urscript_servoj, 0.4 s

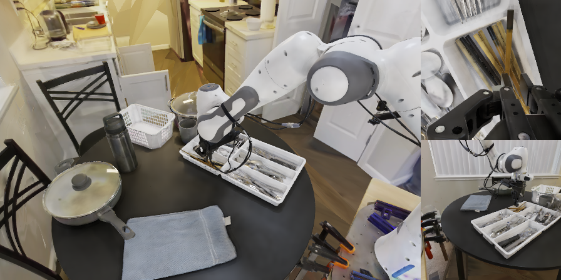R joints -1 52 1 -89 -1 144 18, 706 -6 64, 4 -1 -100, 28 96 0, 17. Camera 198 559 785, 51 -58 -63, -76 -65 -1
servoj([-0.0108, 0.9159, 0.0095, -1.5485, -0.0183, 2.5104, 0.3130])
rq_move(206)

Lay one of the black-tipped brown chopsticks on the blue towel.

servoj([-0.0139, 0.9062, 0.0093, -1.5599, -0.0156, 2.5101, 0.3089])
